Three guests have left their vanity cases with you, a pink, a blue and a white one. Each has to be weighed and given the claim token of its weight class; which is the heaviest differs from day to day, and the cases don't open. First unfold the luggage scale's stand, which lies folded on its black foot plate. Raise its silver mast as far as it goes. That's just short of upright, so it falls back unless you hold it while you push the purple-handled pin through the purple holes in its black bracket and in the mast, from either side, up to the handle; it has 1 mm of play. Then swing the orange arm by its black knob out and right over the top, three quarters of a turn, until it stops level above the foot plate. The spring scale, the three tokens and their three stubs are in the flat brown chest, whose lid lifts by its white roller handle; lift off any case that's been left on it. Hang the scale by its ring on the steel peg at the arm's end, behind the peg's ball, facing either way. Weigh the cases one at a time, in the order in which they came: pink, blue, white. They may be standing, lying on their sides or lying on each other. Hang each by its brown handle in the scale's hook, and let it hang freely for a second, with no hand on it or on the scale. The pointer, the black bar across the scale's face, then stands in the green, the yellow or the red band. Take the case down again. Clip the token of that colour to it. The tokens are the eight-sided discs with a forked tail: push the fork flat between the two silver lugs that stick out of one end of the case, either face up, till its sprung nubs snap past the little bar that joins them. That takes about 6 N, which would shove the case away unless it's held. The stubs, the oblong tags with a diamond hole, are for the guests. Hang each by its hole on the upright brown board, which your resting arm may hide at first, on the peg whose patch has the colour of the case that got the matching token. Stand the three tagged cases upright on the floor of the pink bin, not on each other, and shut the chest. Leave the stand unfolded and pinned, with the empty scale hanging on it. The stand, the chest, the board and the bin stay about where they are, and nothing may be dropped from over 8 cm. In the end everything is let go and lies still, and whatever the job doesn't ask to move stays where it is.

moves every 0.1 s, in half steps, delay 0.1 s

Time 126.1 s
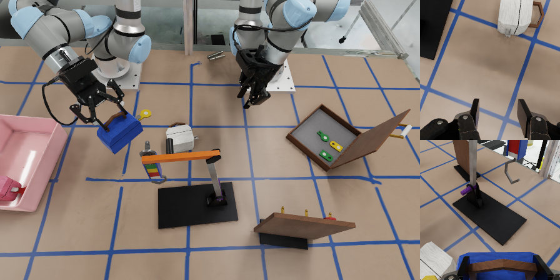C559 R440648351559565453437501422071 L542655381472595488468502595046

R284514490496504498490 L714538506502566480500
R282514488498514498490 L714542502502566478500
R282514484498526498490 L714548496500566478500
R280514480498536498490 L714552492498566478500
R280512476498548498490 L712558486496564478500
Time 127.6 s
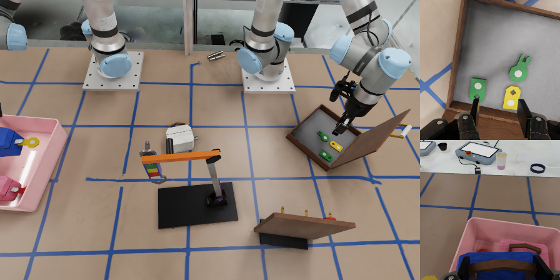C559 R343655340508565424400501491071 L636682373503600496562501578046

R440622491500526500490 L606588475498512494500
R470640496500514500490 L570564485500506498500
R486650500500506500490 L542540490
R496636500 L524522496
R500618502 L512512498
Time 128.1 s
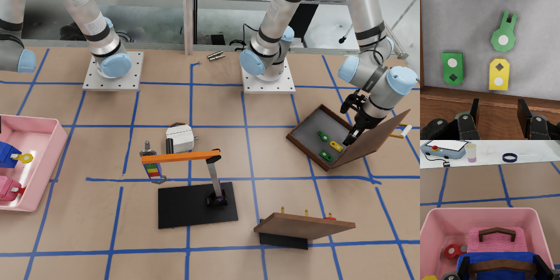C559 R333670338497564424400501505071 L650693370506600494568500574046

R502592502 L506506500
R502574502 L504502500
R502550500
R502532500
R502518500500500498518
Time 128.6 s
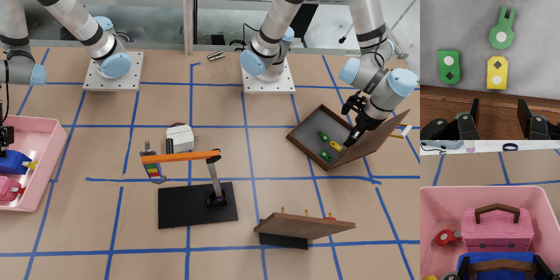C559 R333686338496564423400501505071 L651694369506600494568500573046

R502510500500500498518
R502504500500500500518
R502502500500500500518
R502500500500500500517
hold
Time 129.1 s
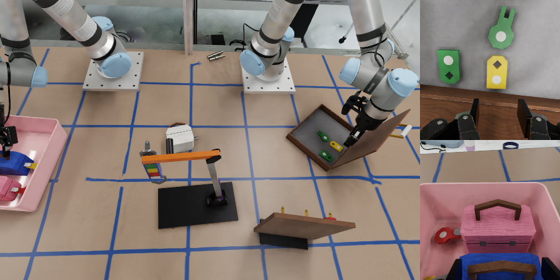C559 R333688338497564423400501505087 L652694369506600494568500573046

hold
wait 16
R500480512
R500460526
R502416544
R503382558
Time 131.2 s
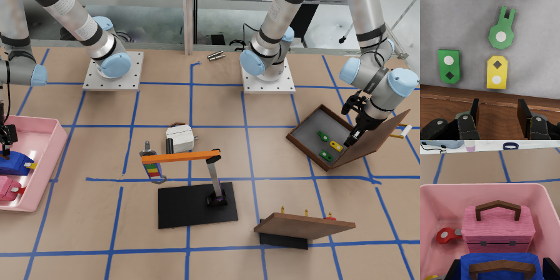C559 R333686339497564423400501505088 L652694369506600494568500573046

R503344552
R506318544
R526316536504488504500
R544320532508476508500
R586360533516450518500
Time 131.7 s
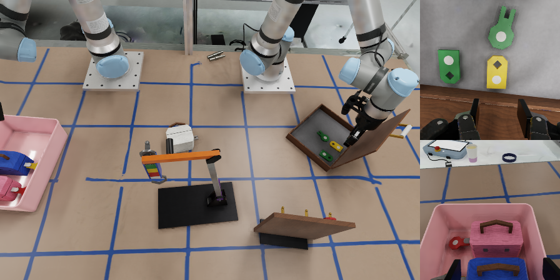C559 R334663346497565424400501504088 L652694369506600494568500573046

R620398537524426526500
R654438540530406532500
R676466542536390538500
R690482546538382540500
R695492548540376542500
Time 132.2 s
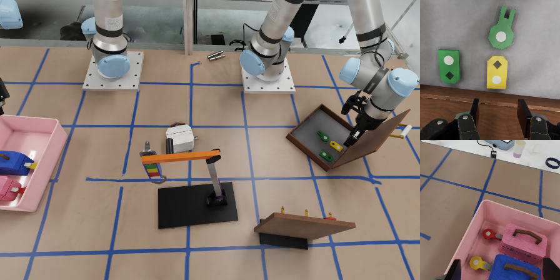C559 R351649351515575435407489466088 L652694369506600494568500573046

R697498550540374544500
R699502552540372544500
R701508556535370548500
R703512560529370552500
R703520564521368554500
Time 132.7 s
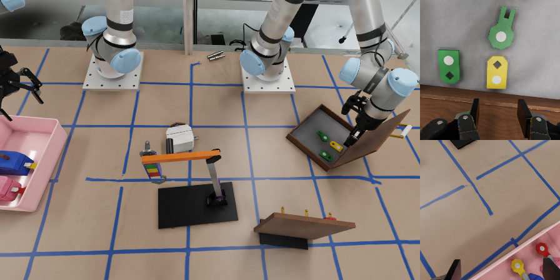C559 R381649358528590467451484414088 L652694369506600494568500573046

R703526566513368554500
R699534570501368554500
R697540572493370552500
R695552576483372548500
R693556578478372546500
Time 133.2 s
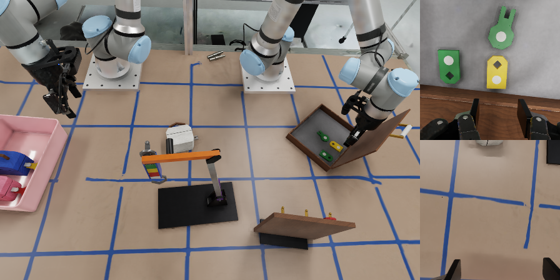C559 R412653367515598488521485403088 L652694369506600494568500573046

R691564580468374542500
R689568582462374540500
R687572584458376538500
R687574586454376536500
R687574586452376535500
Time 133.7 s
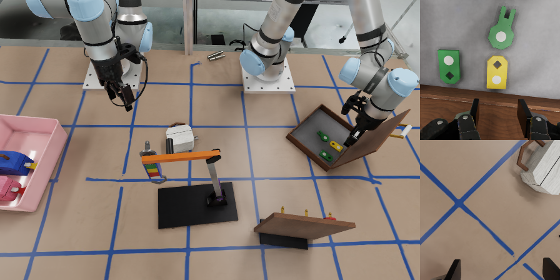C559 R441663378504597478579483441088 L652694369506600494568500573046

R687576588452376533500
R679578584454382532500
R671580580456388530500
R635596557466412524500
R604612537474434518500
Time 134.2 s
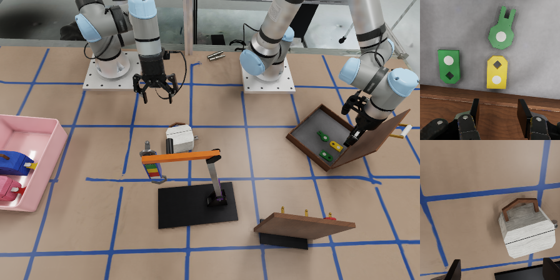C559 R466673389507591459599491497088 L652694369506600494568500573046

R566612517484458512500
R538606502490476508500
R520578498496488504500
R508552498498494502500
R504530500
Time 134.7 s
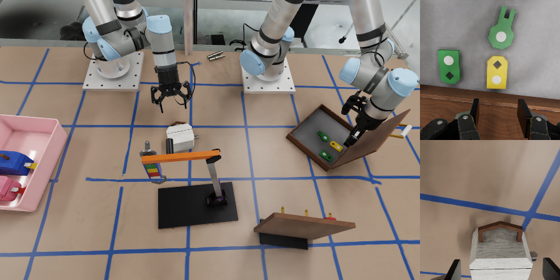C559 R479689393513587452597499525088 L652694369506600494568500573046

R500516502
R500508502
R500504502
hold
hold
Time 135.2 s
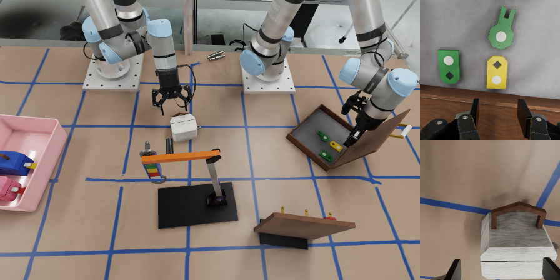C559 R479692392513587452597499526088 L651694369506600494568500573046

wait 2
R502496516
R506492530
R511492554
R515494572
R515498574
R515504570
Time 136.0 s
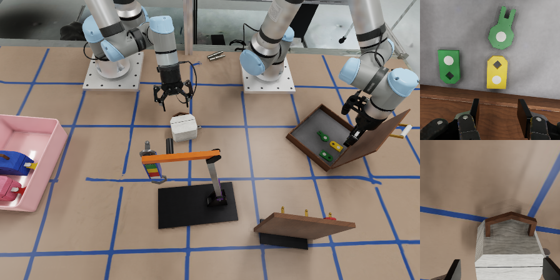C559 R480691398513587452597500526088 L651694369506600494568500573046

R509504550
R506504532
R504502518
R502500508
hold
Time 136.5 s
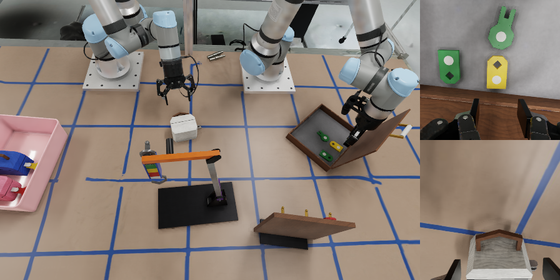C559 R482692406513587452597500526088 L651694369506600494568500573046

hold
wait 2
R502522490 L498520502
R504544480 L496540502
R508568470 L496560504
R510586462 L494574504
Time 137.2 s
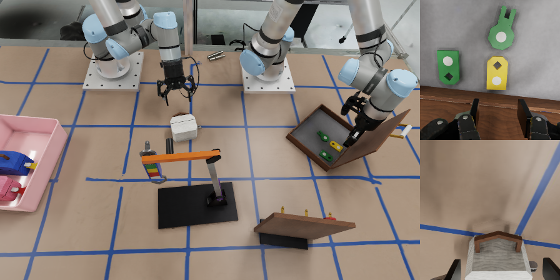C559 R482693405513587452597500526088 L651695370506600494568500573046

R510584460 L494576504
R510580462 L496572502
R508558470 L496560502
R506538480 L498550500
R504522488500500500460 L498534500
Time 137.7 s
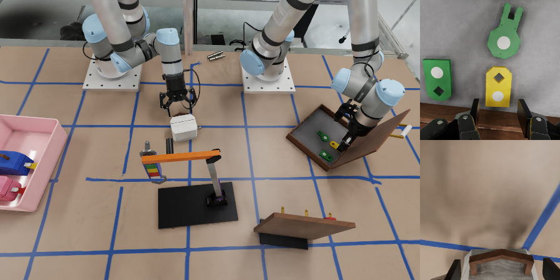C559 R484705400513587452597500526088 L651706370506600494568500573046

R502510492500500500460 L498522500
R502504496500500500460 L498512500
R500502496 L498506500
R500502498500500500460
R500500498500500500460
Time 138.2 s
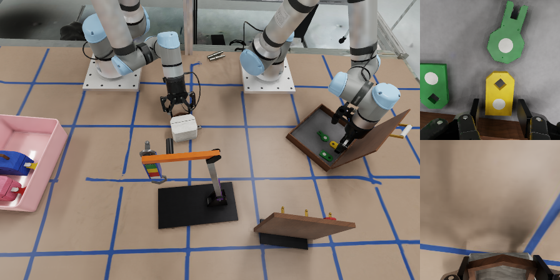C559 R484707399513587452597500526071 L651710370506600494568500573046

R500500500500500500460
R500500500500500500460
hold
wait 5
L502500500498500498460
L502500500498500500460
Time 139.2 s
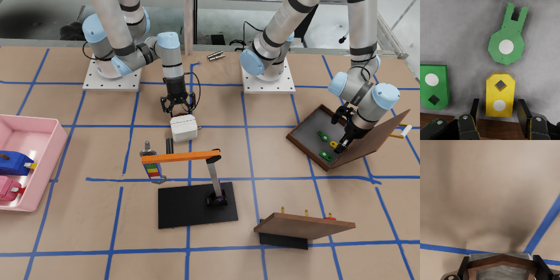C559 R484707398513587452597500526071 L651710370506600495568500573046

L502500500498500500460
hold
L500502500500500500462
L500502500500500500471
L498502500500500500471
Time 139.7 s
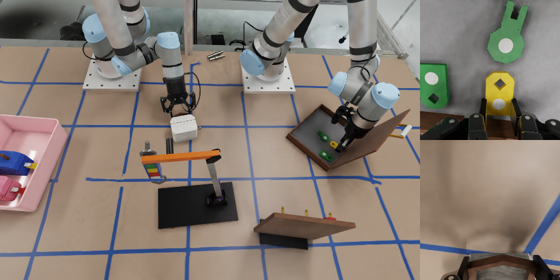C559 R484707398513587452597500526071 L651710370506600494568501573029

L498502500502500500471
L498502502
hold
hold
hold
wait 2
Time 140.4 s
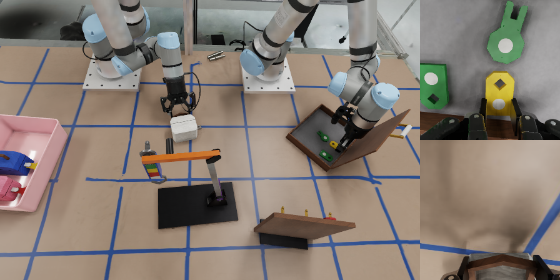C559 R484707398513587452597500526071 L651710370506600494568500573029

R500490502510500504490
R500482502522500506490
R500466500540500510490 L496478504
R500454498552500515490 L490456510
R500442498566500517490 L476420510500492504490
R500434498576500521490 L464390508498482506490
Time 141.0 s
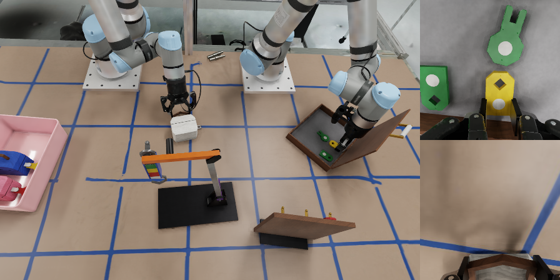C559 R484705398509593465597500526071 L650708371506600495568500574029

R500430496586500523490 L436390491498454518490
R500426496592500523490 L412398475500428528490
R500430494594500523490 L386408457500402540490
R500432492596500523490 L369416443501382548490
R500440492586500521490 L357420432501370554490
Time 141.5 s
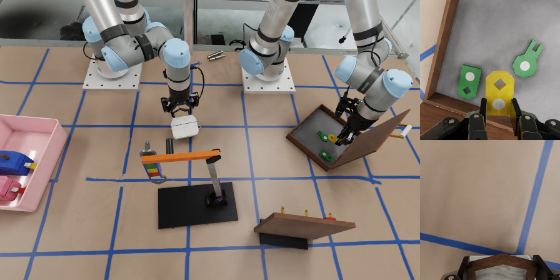C559 R484696398497600508596500526071 L640694369496600495545506589029

R500446492576500521490 L351422426501364558490
R498430496558496517490 L351424418497366562490
R498414502542490512490 L353424410493368564490
R494378508530482510490 L359426400483376566490
R490348516524476508490 L365428393475382566490
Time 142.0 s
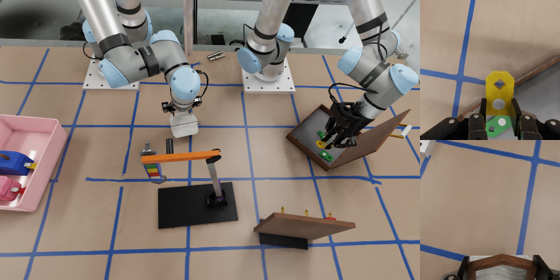C559 R484686397487590543596500528071 L618683358473595483476510596029

R482330506518484506490 L375432385463392562490
R476316494514492504490 L385434379455400558490
R462340458508524504490 L397438379449414551490
R453366423502552502490 L409442383445426547490
R443410389496584502490 L419450389444436541490
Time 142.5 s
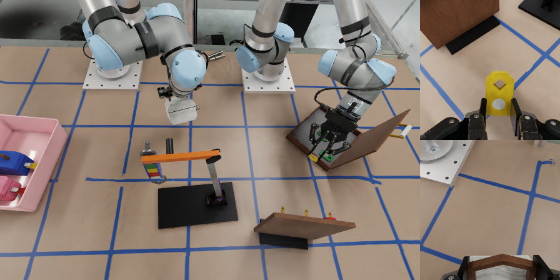C559 R482665397482585550594500534071 L601675342465581452428510569029

R435444361492606500490 L425452395444442537490
R434468345494620498490 L429454399444446535490
R432484335498628494490 L429454399442446533490
R432490335504628488490 L429456391440444535490
R434494335510626482490 L427458383436442535490
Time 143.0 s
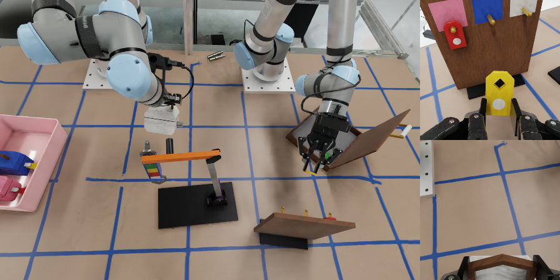C559 R472654377510586551598500479071 L590668323474554420407508536029

R436496345520620472490 L435474375436452533490
R438496349526614464490 L443492371438464529490
R440498355530608458490 L457506386446478521490
R442496359532606454490 L469518400456488514490
R446498359533602452490 L481518432470494508490
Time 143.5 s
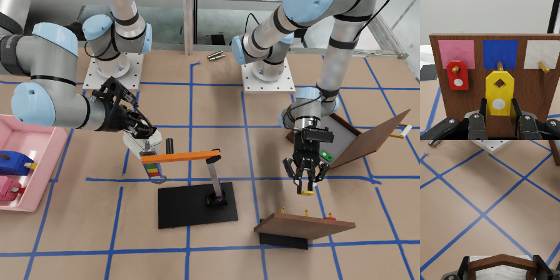C559 R463653354551576540567494426071 L582666305488525404401501513029

R447498361533600450490 L488512458482498504490
R462506348530586456490 L494506478490500502490
R474514336526574462490 L498502490
R496526330518552472490 L500498496
R512534328512534482490
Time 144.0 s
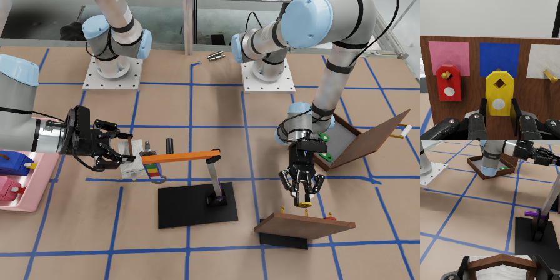C559 R457653335580557520526497404071 L580668298489515402401500511029

R522532350506520490490
R525532374502510494490
R521522416
R515514446
R508508470
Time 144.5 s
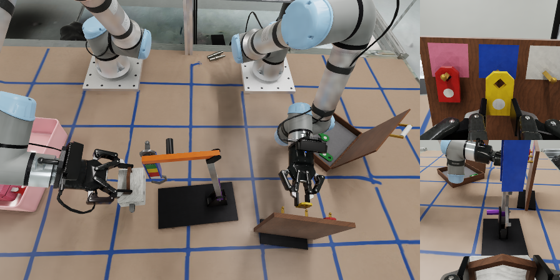C559 R459658311586550510512500401071 L579668298489514402401500512029

R504504484
R502502492
R500500496
hold
hold
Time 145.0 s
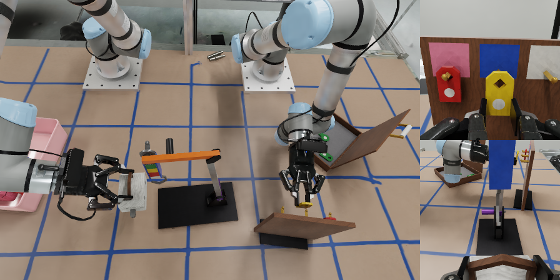C559 R460659309586550510512500401071 L580668298489514402401500511029

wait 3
R522498504502500496490 L498504494
R546494506502500490490 L496508488
R564494509502502486490 L496506488
R578494511504502486490 L494508490
R578496511502502488490 L494508484
R578498511502500492490 L494508478
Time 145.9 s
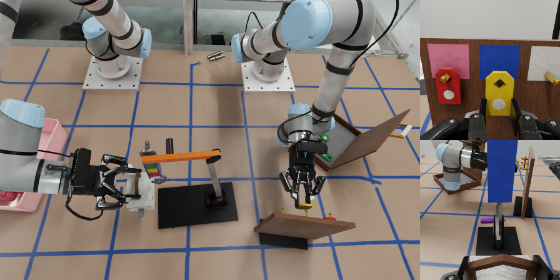C559 R467658309589546510511500401071 L580668297489514402401500511029

R574500511 L494508470
R572502511 L494508466
R556514509 L494510464
R540524508 L494512464
R524538506 L496510472
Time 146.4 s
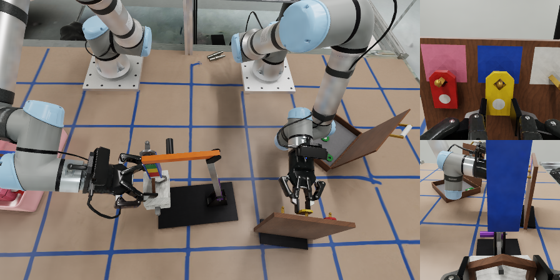C559 R477657310590543510511500401071 L579668293489514402401500511029

R514550504 L496508482
R508558504 L496506490
R504564502 L498506494
R502552502 L498506498
R502538502 L498506498
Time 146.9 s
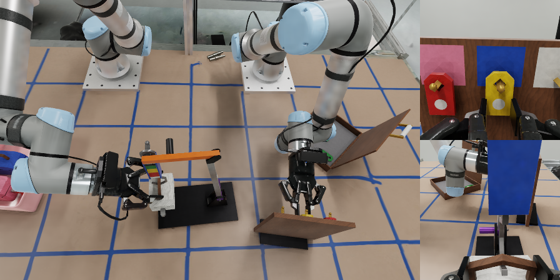C559 R480665311590543510511500401071 L579669290489514402401500511029

R500524502502500500518 L498504500
R500514502502500500518
R500508502502500500518
R500504502502500500518
R500504502500500500517
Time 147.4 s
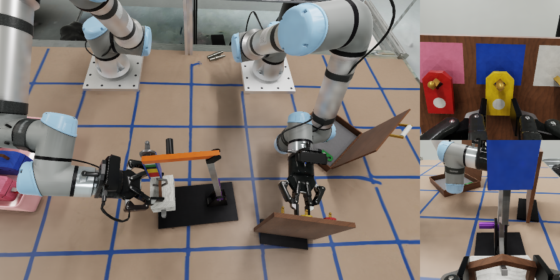C559 R480668311590543510511500401079 L579669290489514402401500511029

hold
hold
hold
hold
hold
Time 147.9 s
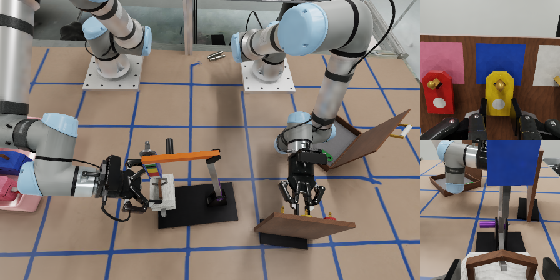C559 R480669311590543510511500401088 L579669290489514402401500511029

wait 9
R488492500
R476486498
R470480496500500506500
R466476496500500514500
R460468496498500528500
R454460496496500540500
R456458494496500542500
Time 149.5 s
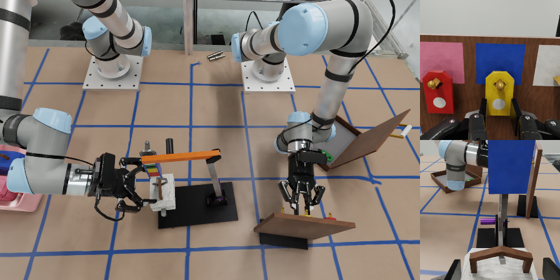C559 R476666311588546510511501401088 L579669290489514402401500511029

R458458494494500540500
R470470496496500530500
R480480496498500520500
R490488498498500512500
R496494498
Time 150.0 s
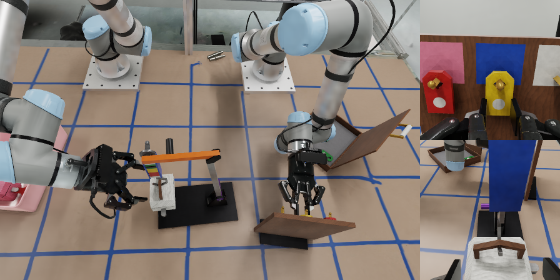C559 R470661310578562509511500401088 L579669290489514402401500511029

hold
hold
hold
hold
hold
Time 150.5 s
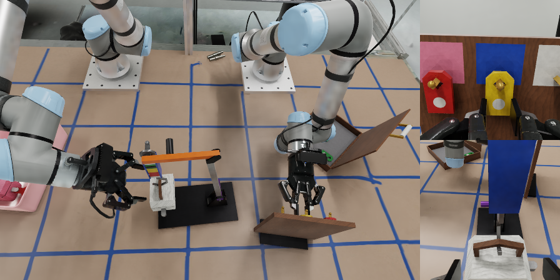C559 R469660310576565509511500401088 L579669290489514402401500511029

hold
R516514502 L500500498500500500517
R530526504502500498500 L500500498500500500517
R544538506 L500500498500500500517
R554550511 L500500498500500500517
R554550511 L500500500500500500517
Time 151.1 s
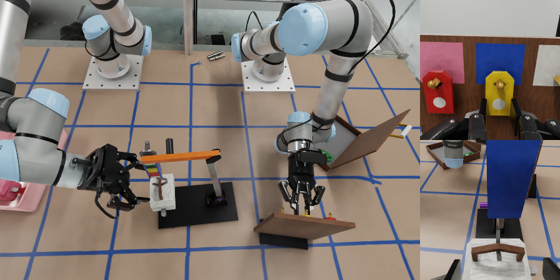C559 R472661310576564509512500401088 L579669290489514402401500511029

R552548511
R538536508 L502492522
R526526506 L506486544
R514518504502500500460 L513482578504506496500
R506512502502500500460 L523476604510510492500
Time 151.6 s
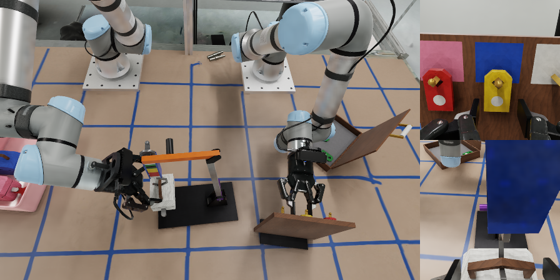C559 R479667311576564509512500401088 L578669292489514402401500512046

R502508502502500500460 L537488618526522484500
R502506502 L547500627538532476500
R500506502502500500460 L553512627548540473500
R500504502502500500460 L555518629554546471500
R500502502502500500460 L555520625554548471500
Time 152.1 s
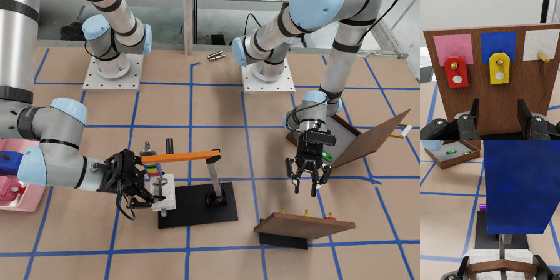C559 R480668311576564509512501401071 L583668306481527406402505521046

R500500502502500500460 L553520623554546471500
R500486500500500500490 L551518619552546473500
R502472498496500500490 L551518619552546473500
R502458496 L553520623554550471500
R502446496 L557522629556554467500
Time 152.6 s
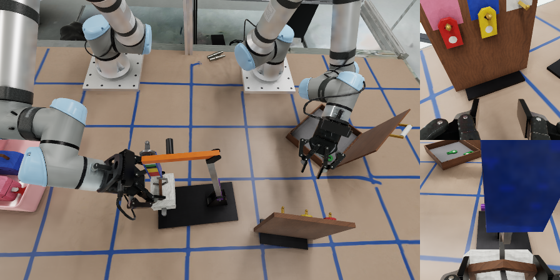C559 R480668312576564510512502401071 L593672325466559427413511548046

R500442496 L567526637554566463500
R500444498 L574528647554578459500
R500456498 L582532651548594459500
R500468498 L586532649542606460500
R486478496 L588534641532618466500
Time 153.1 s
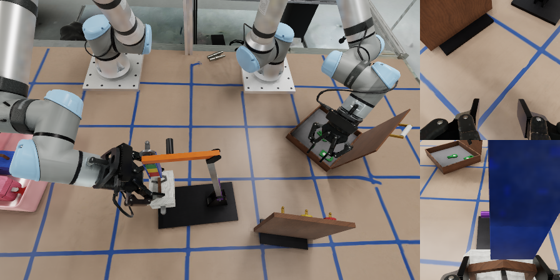C559 R480661311576564509512501401071 L603677344461583460437508577046

R472484494 L591534631524628472500
R456490492 L593538619516636478500
R444494491 L593540611510642484500
R428496489 L595542603504646488500
R414498489 L595542599502648492500
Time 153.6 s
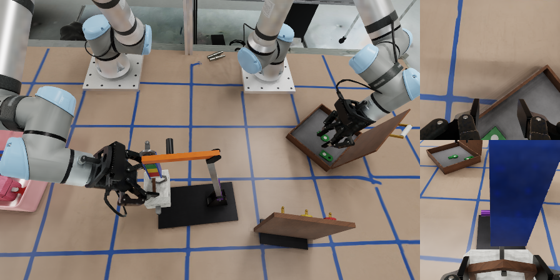C559 R476659311576564509512501401071 L617682363461592497500503600046

R416498489 L593542593500644492500
R422498489 L591540587500638494500
R444498491 L583540577500618494500
R464498494 L575542565500600496500
R478498496 L565548551500568496500
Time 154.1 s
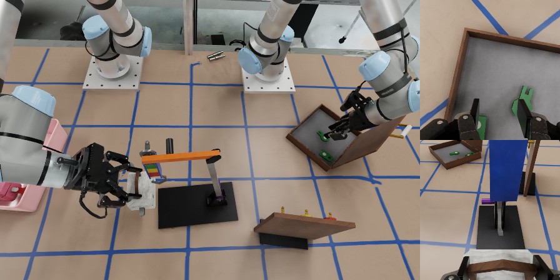C559 R465659310576564509512500401071 L629688376472594521562501578046

R488500498 L556556541502544498500
R494500498 L540544528502524500500
L526532518502512500500
L514520510
L508512506
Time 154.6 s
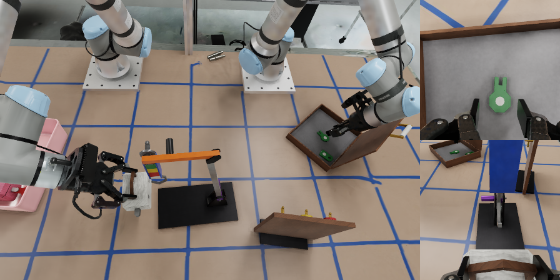C559 R462659309576564509512500401071 L638695382480594528582500557046

R504500500 L504506504
R504500500 L502504502
R504500502
hold
hold
